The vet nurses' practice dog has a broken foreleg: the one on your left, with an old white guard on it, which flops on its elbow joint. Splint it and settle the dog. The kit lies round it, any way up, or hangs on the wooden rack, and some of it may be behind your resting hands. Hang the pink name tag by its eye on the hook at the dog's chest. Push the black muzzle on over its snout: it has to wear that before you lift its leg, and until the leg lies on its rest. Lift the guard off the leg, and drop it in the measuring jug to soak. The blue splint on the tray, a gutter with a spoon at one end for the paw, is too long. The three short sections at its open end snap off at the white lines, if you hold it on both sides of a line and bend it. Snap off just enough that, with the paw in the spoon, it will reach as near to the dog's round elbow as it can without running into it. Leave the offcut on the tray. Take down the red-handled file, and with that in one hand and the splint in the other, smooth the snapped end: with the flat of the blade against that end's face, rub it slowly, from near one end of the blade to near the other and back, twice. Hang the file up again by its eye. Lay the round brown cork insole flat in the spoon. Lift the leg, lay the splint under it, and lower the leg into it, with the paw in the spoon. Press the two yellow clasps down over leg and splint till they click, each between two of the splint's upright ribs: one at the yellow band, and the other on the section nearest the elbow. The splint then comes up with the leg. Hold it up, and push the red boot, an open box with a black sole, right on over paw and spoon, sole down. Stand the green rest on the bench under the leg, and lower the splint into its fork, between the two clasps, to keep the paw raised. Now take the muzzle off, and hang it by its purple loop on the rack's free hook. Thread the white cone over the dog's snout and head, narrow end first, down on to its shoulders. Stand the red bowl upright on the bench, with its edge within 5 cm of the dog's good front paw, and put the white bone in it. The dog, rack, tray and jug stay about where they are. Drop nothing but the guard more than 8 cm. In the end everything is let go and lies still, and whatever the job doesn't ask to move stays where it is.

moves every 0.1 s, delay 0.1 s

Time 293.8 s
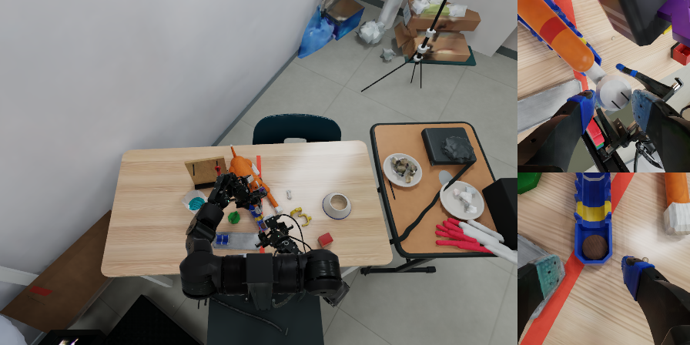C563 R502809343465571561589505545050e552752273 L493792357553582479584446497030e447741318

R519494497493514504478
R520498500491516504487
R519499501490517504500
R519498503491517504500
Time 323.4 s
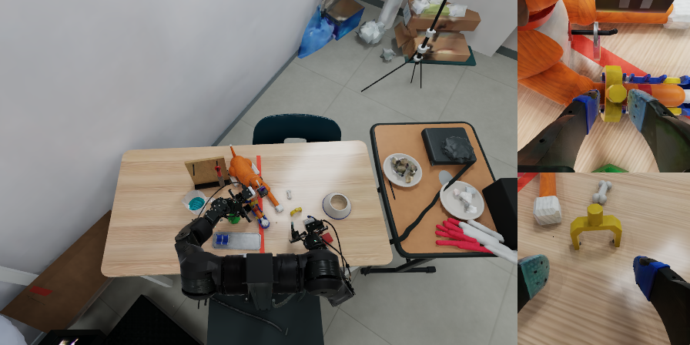C563 R536813354468539586594501534069e555751274 L487811370557574535553499415023e437744310

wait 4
R500501502
R499502505
R497504510
R495506513
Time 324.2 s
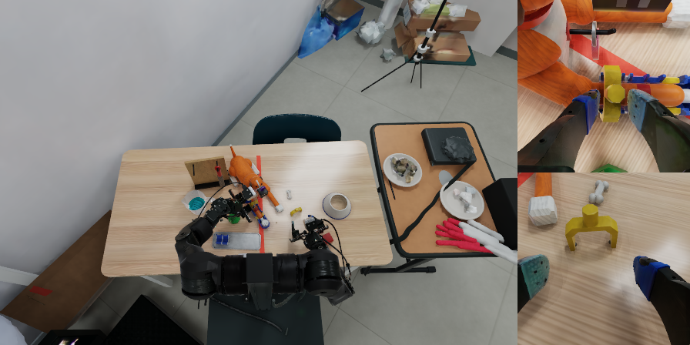C563 R537814356469539587594500533069e554752276 L487811369557575535553499415023e437744310

R496504509
R496504507499499500495
R496505507499499500495
R495504509
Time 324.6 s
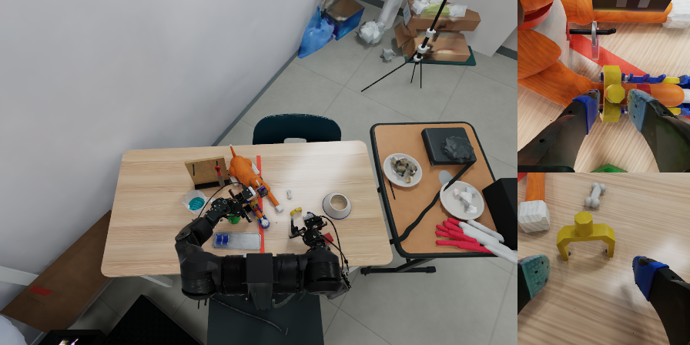C563 R536815359469539587594500533067e553752279 L487811369557575535553499415023e437744310

R496504507
R496504506
R496504506
R496503505
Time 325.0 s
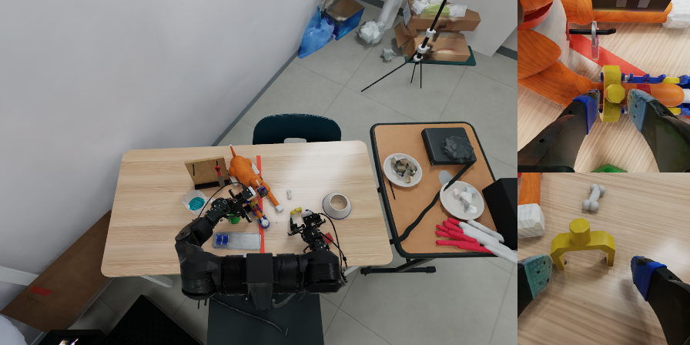C563 R535817363469539587594500533065e551753283 L487811369557575535553499415023e437744310

R496502504
R497502502
R497501501500500500460
R498500500500500500460
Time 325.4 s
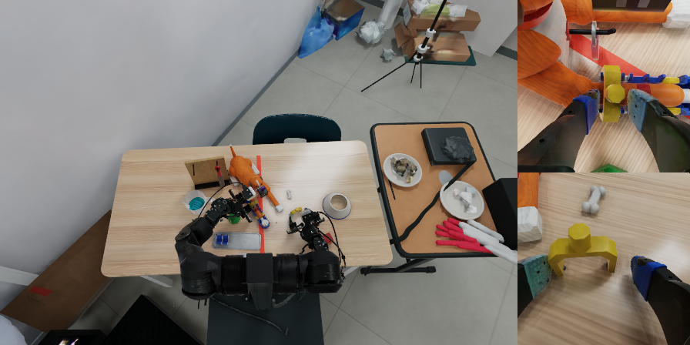C563 R535817364469539587594500533059e550753286 L487811369557575535553499415023e437744310

R498500499500499500460
R498501499500499500460
R499501499499500500460
R499500500499500500460
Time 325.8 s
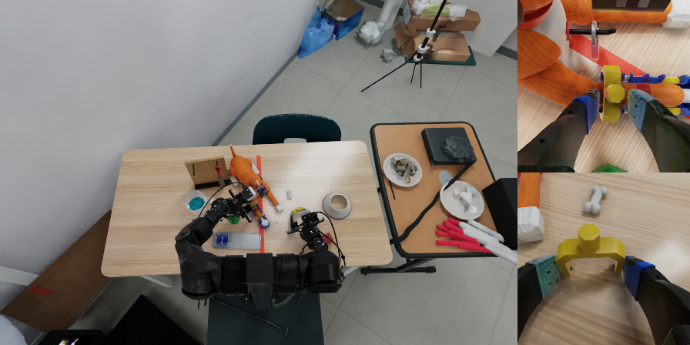C563 R534817364469539587594500534051e550753286 L487811369557575535553499415023e437744310

hold
hold
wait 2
R500498499
R500495499
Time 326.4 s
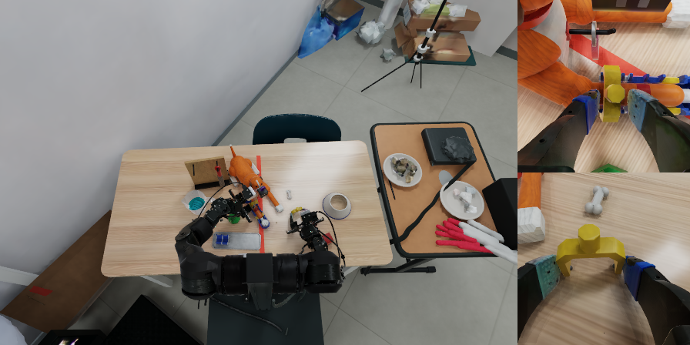C563 R534817364468540586594500534051e550753285 L487811369557575535553499415023e437744310

R497490499501498500490
R494486499501497499490
R485483497500494498490
R478481496501491497490
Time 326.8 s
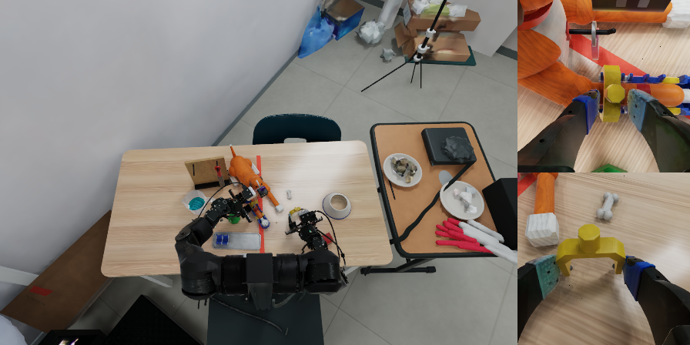C563 R530813362465541584592499539051e552753281 L487811369557575535553499415023e437744310

R472483495501488497490
R472488494501488497490
R475491494500490498490
R486495496500494499490
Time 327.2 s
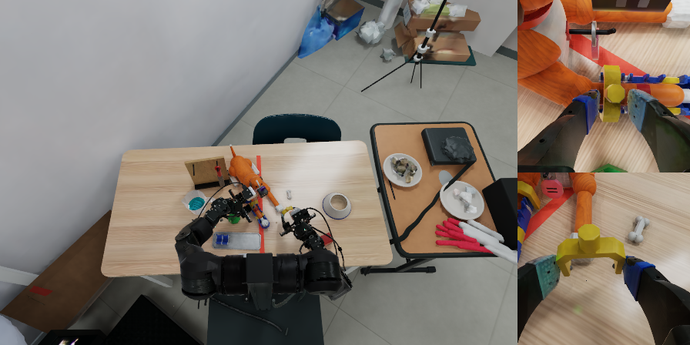C563 R520808361455542579586496551051e554752278 L487811369557575535553499415023e437744310

R489495497500495499490
R489496496500495498490
R487495496500495499490
R489497497500495499490
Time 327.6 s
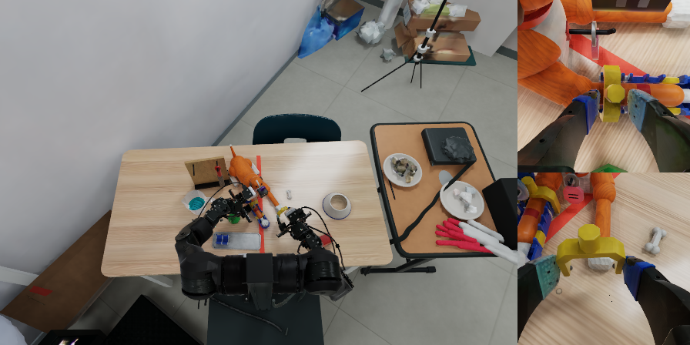C563 R516806360451543576582494556051e555752278 L487811369557575535553499415023e437744310

R491498498500496499490
R494498499500497499490
R494497499500497499490
R493497499500497499490
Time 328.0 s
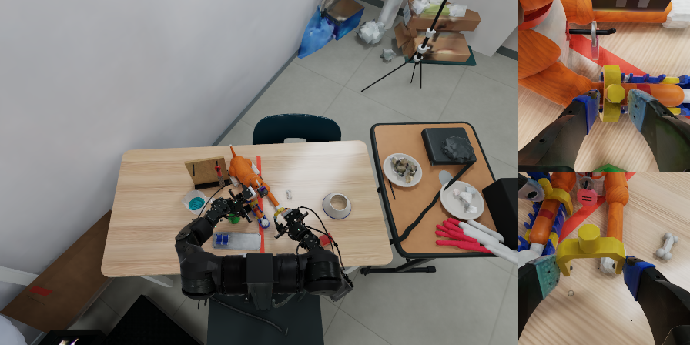C563 R514806358449544574580493560051e555751278 L487811369557575535553499415023e437744310

R492496499500497500490
R495497500
R498498500
hold
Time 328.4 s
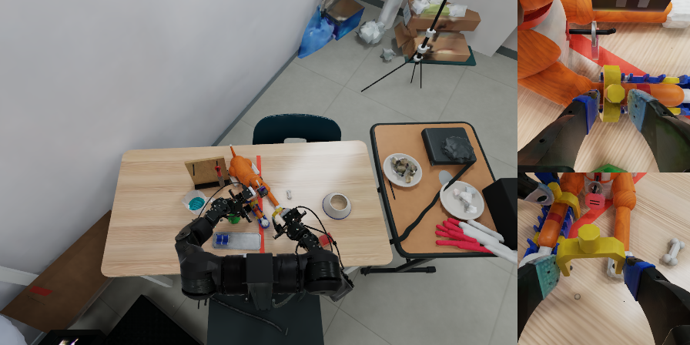C563 R512805358447544573579493561051e555751278 L487811369557575535553499415023e437744310

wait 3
L500500500501500501500
L500499500502500501500
L500498500504500502500
L500497500506500503500
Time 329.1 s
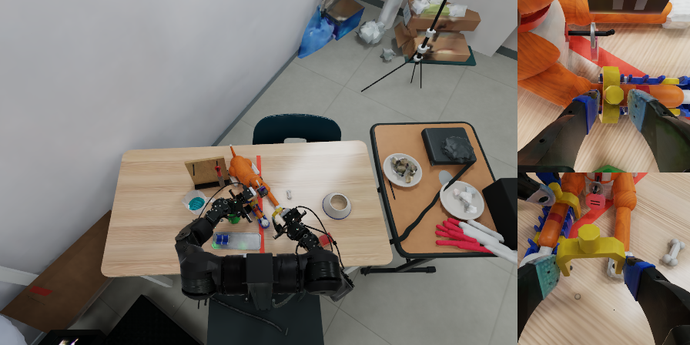C563 R512805358447544572578493562051e555751278 L488810369556574536553501415023e437744309

L499497500507500503500
L500497499507500503500
L500498500505500502500
L500498500504500501500
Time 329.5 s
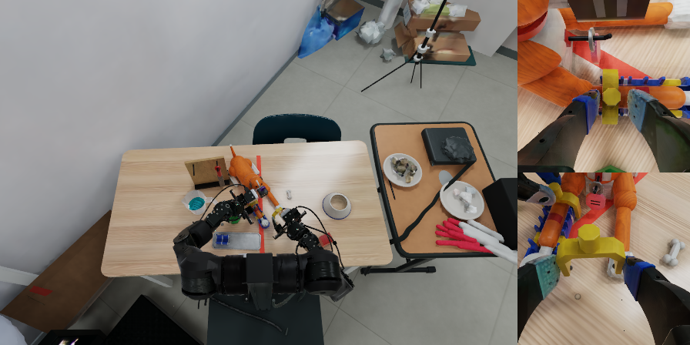C563 R512805358447544572578493562051e555751278 L488810369553573542552510415023e435744308

L498499501502500501477
L498499500501500501477
L498499501501500501488
L499499501501500500488
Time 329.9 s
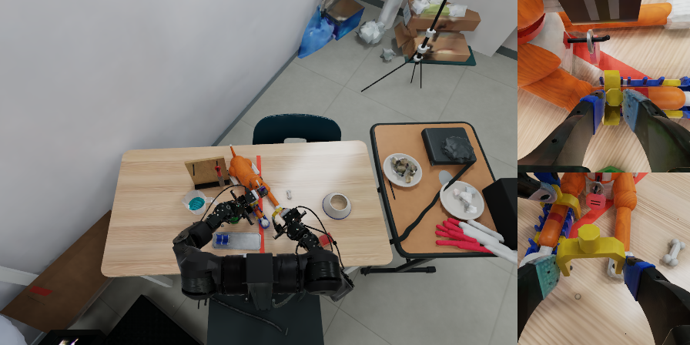C563 R512805358447544572578493562051e555751278 L488809369553573543552512416013e435745307

L499499501501500500488
hold
hold
hold
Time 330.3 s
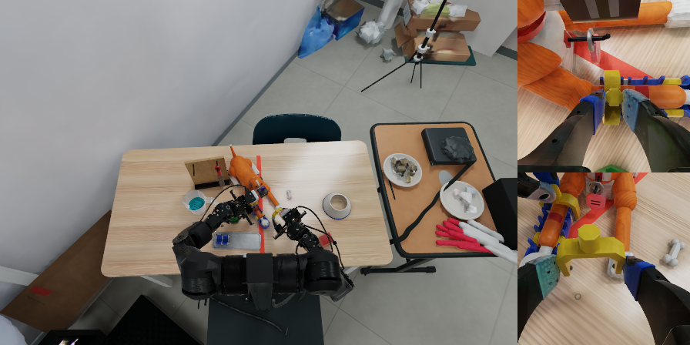C563 R512805358447544572578493562051e555751278 L488809369552573544552513416013e435745307

hold
L500500500
hold
L500502499499500501490
L500503499
L501504498498500502490
L501506497498500503490
L502507496498500503490
L502506496498500502490
L501506495498500502490
L501506494497500502490
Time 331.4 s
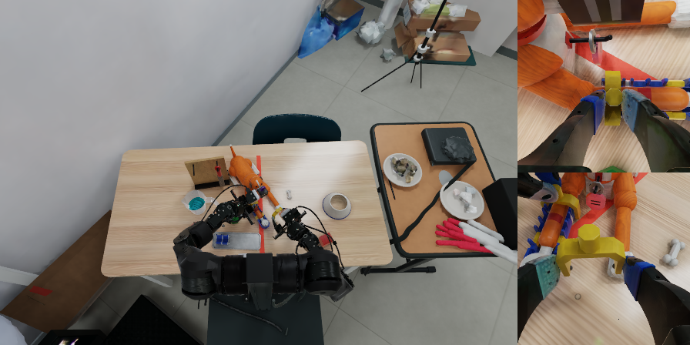C563 R512805358447544572578493562051e555751278 L488810370551574544553514416013e436745308

L501506494497501502490
L501506494
L501506494
L501506494
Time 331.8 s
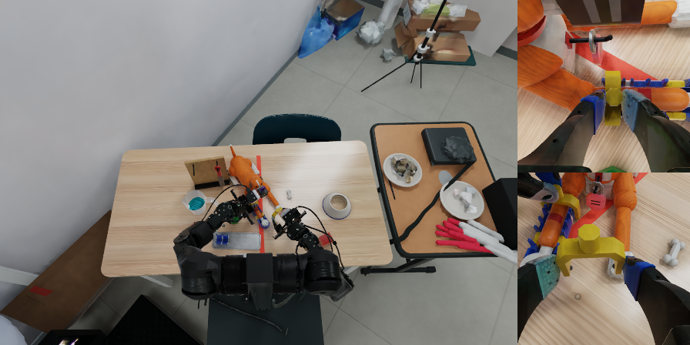C563 R512805358447544572578493562051e555751278 L488810370550575544553514416013e436745308

L500506494
L500505494
L500505494
L500505494
L500505495
L500505495
L500505495
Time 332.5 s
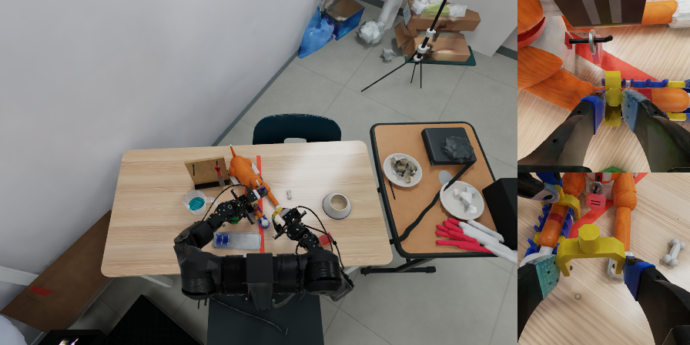C563 R512805358447544572578493562051e555751278 L488810370550575544553514416013e436745308

L500505495
L500505495
L500505495
L500505495
L500505495498500500490
L499505494496500499490
L499505495495500498490
L499505495494501497490
L499505495494501497490
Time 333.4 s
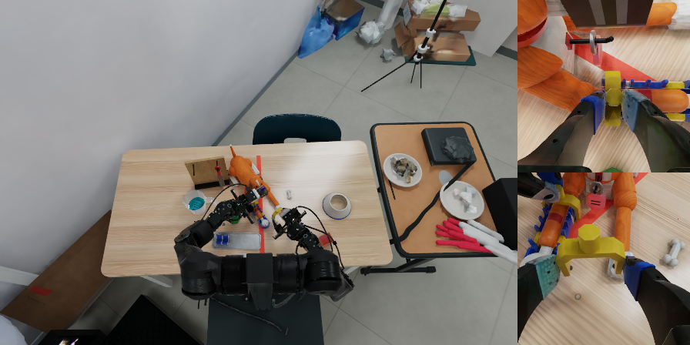C563 R512805358447544572578493562051e555751278 L488810370552575541553510416013e436744309

L498505495494500497490
L499505495494500497490
L499504495494501498490
L499503496495501499490
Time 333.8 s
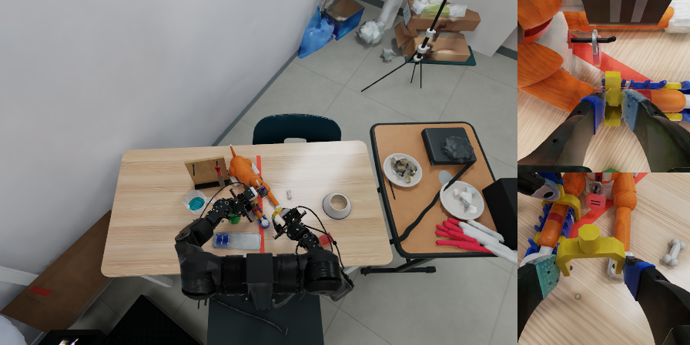C563 R512805358447544572578493562051e555751278 L488810370556574538553503415013e437744310

L499502497497500500490
L499501499
L499500499498500502490
L499500500
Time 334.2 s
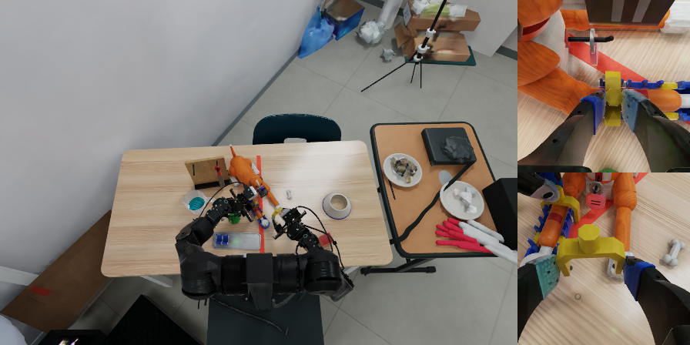C563 R512805358447544572578493562051e555751278 L488810370556575535553499415013e437744310

L499500500499500501514
L498500500500500500512
L499499501500500500509
L500495506
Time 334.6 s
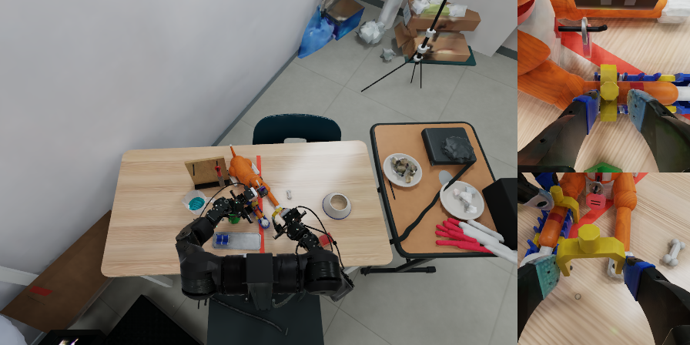C563 R512805358447544572578493562051e555751278 L488812368555577532552498415023e438744310

L500495506
L500496505
L500497504
L500498503
L500499502
hold
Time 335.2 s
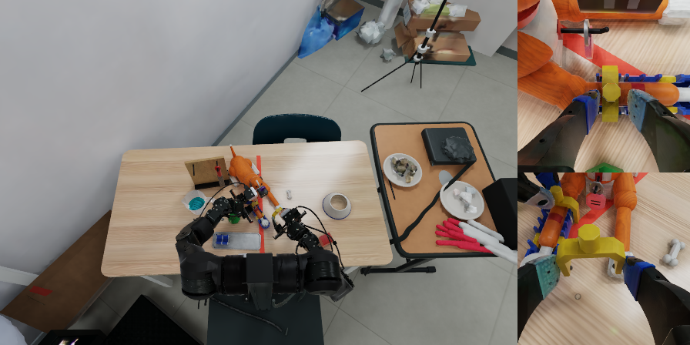C563 R512805358447544572578493562051e555751278 L488811369555577532552499415023e437744310

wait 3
L499496499
L498492498
L499486494
L500482491501500499500
L510477483501500496505
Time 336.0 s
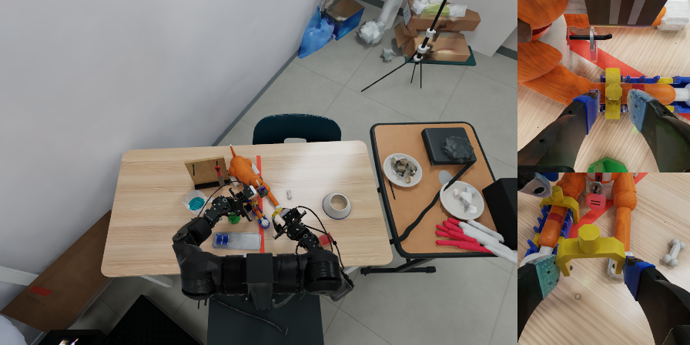C563 R512805358447544572578493562051e555751278 L487806368555576534552500415023e434743308

L518474478501500495500
L525476476502501494500
L526480478502501494500
L522485480501501495500
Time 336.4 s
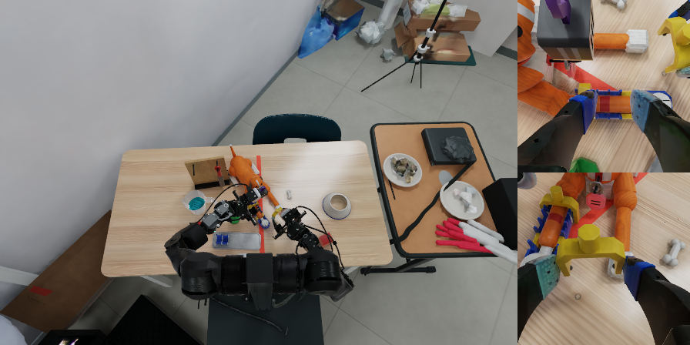C563 R512805358447544572578493562051e555751278 L494797362560571536553499415027e430743304

L513491486500501497500
L510494489500500498500
L509495489500499498500
L510494488
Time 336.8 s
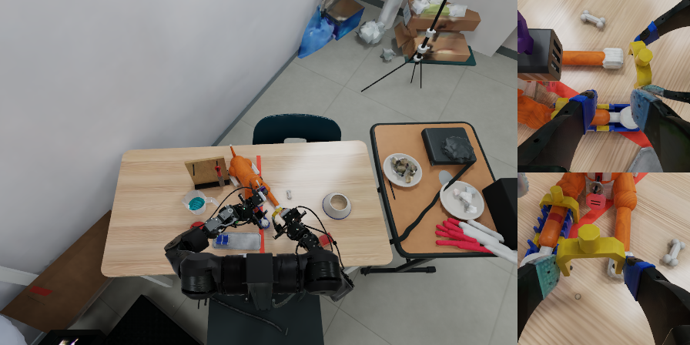C563 R512805358447544572578493562051e555751278 L501792357564567538553498415027e429744302

L509496490500501499500
L507497492
L505499492499500499500
L506498492
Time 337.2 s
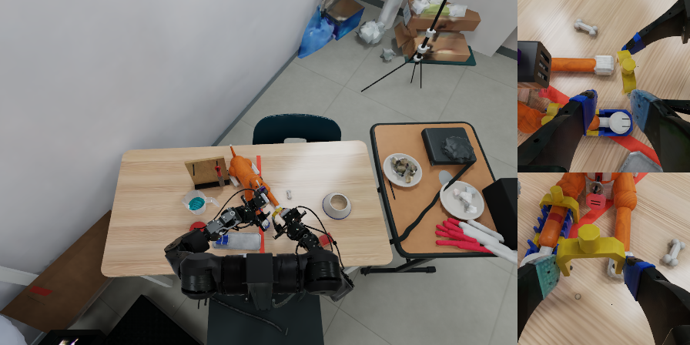C563 R512805358447544572578493562051e555751278 L503791356564566539553498415027e429745301

L507498492499501499500
L507497492
L506499493500501499500
L504501494
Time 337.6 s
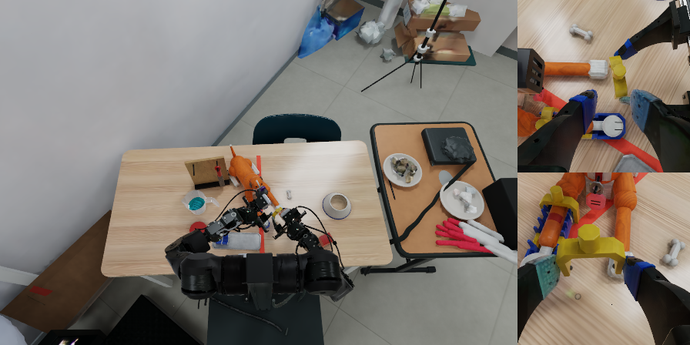C563 R512805358447544572578493562051e555751278 L505789354565565539553498415027e430745301

L502502495
L502502495
L502502495
L501501496
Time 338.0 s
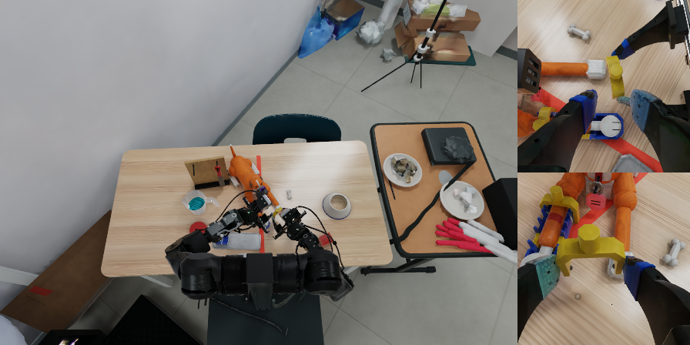C563 R512805358447544572578493562051e555751278 L506789353565565538552497415027e430745300

hold
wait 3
L502502501
L503504502
L508508504
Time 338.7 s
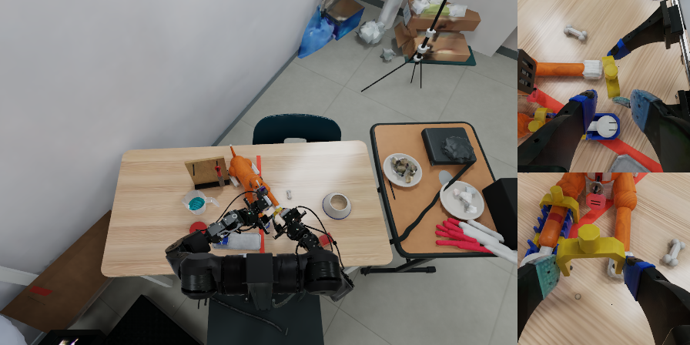C563 R512805358447544572578493562051e555751278 L506789353566565538552497415027e430746300

L509511506500501499500
L506508504
L504506506
L506505506
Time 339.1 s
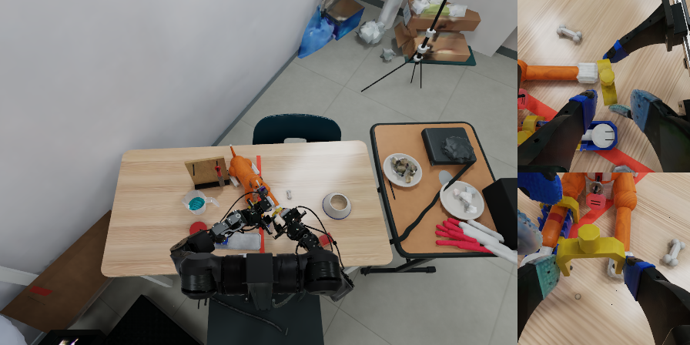C563 R512805358447544572578493562051e555751278 L509793353567565537551496414027e433747301

L508505505
L506505505
L505505505
L505504505
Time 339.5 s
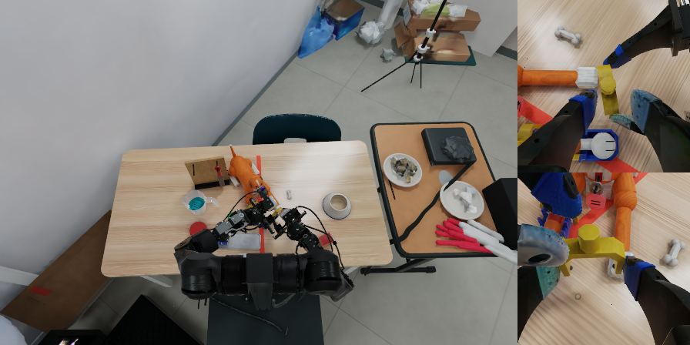C563 R512805358447544572578493562051e555751278 L512796355567565537551496414027e437748303

L504503504
L503502504
L502501503
L502500503500500500473
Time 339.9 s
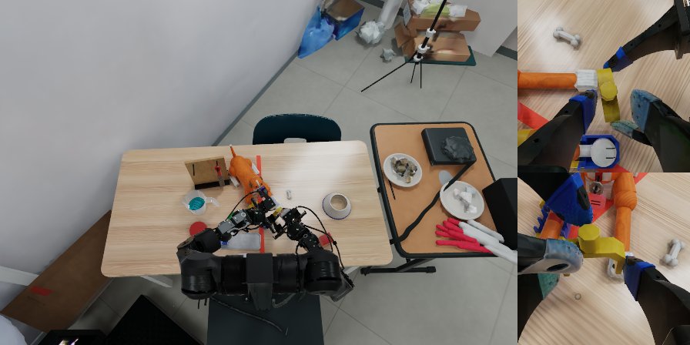C563 R512805358447544572578493562051e555751278 L513797356567565537551496414027e438748303

L501499503500501500473
L502499501500501499485
L503498500500501499488
L502498500500501499488
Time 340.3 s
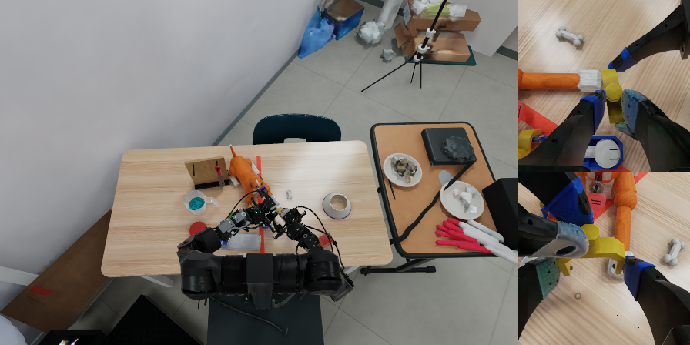C563 R512805358447544572578493562051e555751278 L513797356566565537552496414013e439748304

L502499499500501500488
L502499500
hold
hold
hold
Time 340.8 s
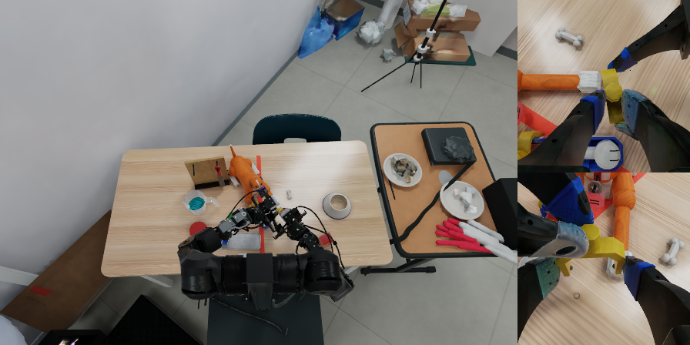C563 R512805358447544572578493562051e555751278 L513797357566565537551496414013e439748304

hold
R499501500500499500514
R499501500500499500514
R499500500500499500512
L498500501
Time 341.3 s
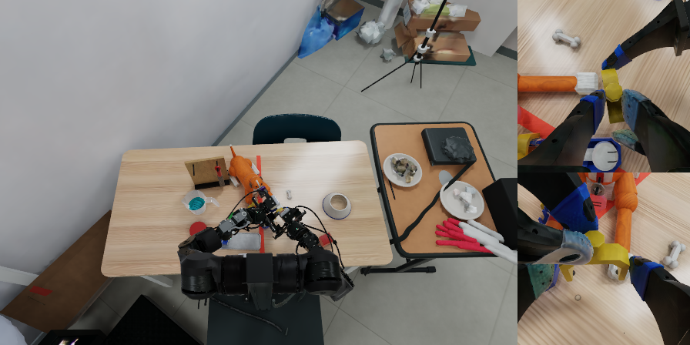C563 R511805358446544572578493563062e555751278 L514797356567565536550496414013e439748304

L498500501
L498500501
hold
hold
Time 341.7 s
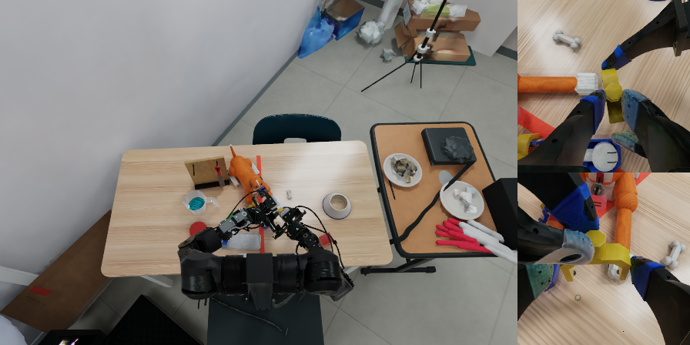C563 R512805358446544572578493563063e556751277 L514797356567565536551496414013e439748304

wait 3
R502498498
R503497496
R506495491
R507494487
R510493486 L496500500
R510492487 L492500500500502501490
